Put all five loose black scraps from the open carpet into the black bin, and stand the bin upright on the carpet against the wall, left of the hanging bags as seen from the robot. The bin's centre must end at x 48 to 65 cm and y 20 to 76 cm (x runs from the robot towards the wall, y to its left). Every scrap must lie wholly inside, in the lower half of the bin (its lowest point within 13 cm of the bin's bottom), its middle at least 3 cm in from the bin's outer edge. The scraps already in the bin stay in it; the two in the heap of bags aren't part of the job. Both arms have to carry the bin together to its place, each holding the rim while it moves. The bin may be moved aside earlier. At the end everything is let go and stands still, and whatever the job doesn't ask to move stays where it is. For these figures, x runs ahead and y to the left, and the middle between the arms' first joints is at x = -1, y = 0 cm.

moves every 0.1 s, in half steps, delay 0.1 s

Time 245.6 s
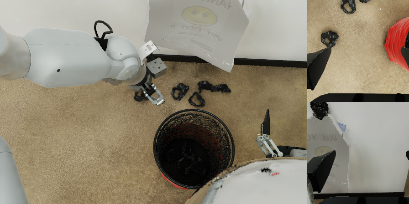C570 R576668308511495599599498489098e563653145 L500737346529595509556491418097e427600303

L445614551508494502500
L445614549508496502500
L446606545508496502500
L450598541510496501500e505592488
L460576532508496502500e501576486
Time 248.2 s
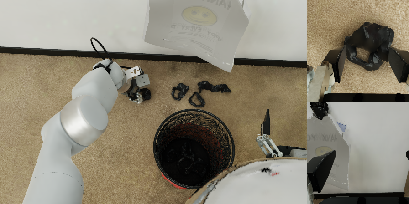C570 R576668308511495599599498489098e563653145 L489795368533593516529506405057e457659294

L498502498
hold
hold
hold
hold
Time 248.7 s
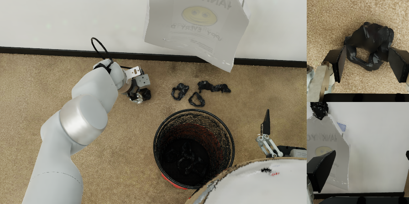C570 R576668308511495599599498489098e563653145 L489795368533593516529506404057e456657295

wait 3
L496484496498500500490
L496466494
L508432492494500496490
L525410483488500495490
L541390472486500493490
L552380465486500493490e431402522
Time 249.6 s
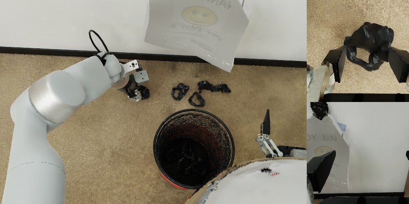C570 R576668308511495599599498489098e563653145 L489782364533594509530499405057e445642301

L558374461486500493490e432410510
L566372458485498489490
L564372456487500491490
L558374457490500493490
L558374455492500494490
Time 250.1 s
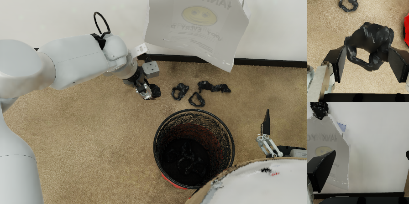C570 R576668308511495599599498489098e563653145 L499754353537593497532484407057e432620304

L556374455494500494490
L557380449496502494490e465434488
L555388445496504496490
L554408435498506498490
L552424435500508500490
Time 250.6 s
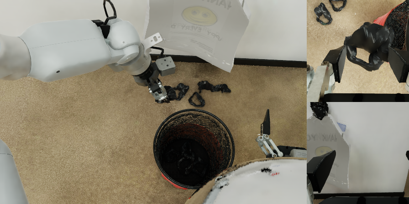C570 R576668308511495599599498489098e563653145 L511727339538592490533476409057e425604302

L548448431500508500490e512446501
L545460437502508500490e524446505
L522480465502508502490
L509490487
L502494504
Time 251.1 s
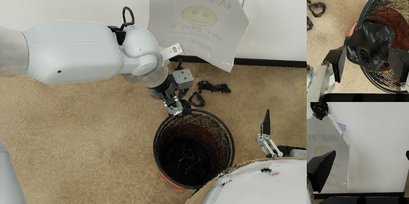C570 R576668308511495599599498489098e563653145 L519719325537592486529475408057e426594302

L502492508
L502492508
L504492508
L504492504
L504494504
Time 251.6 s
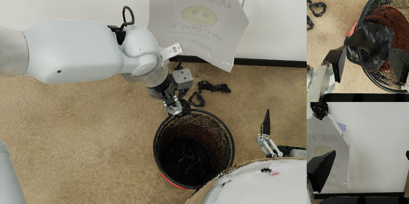C570 R576668308511495599599498489098e563653145 L519718326537592487529475407057e427594302

L502496502
hold
hold
L513498475502502502490
L525498451504506506490
L532510430502508506490e539478512
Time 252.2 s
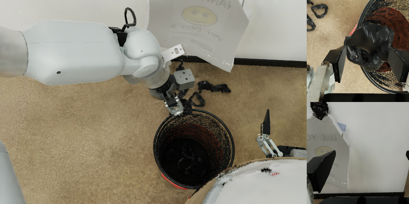C570 R576668308511495599599498489098e563653145 L520718324536593489529478407057e427594303

L532522430502508506490e553478517
L519546437503508510490
L517562441503506510490
L515586443503502510490
L513602445503500512490e569554524
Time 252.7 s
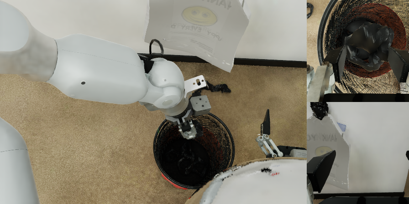C570 R576668308511495599599498489098e563653145 L528727311530595492525484405057e438595307

L509610451503496512490e569568520
L506612466505494512490
L499616474505492512490
L499616480505490510490
L493616488504488508490e517614487
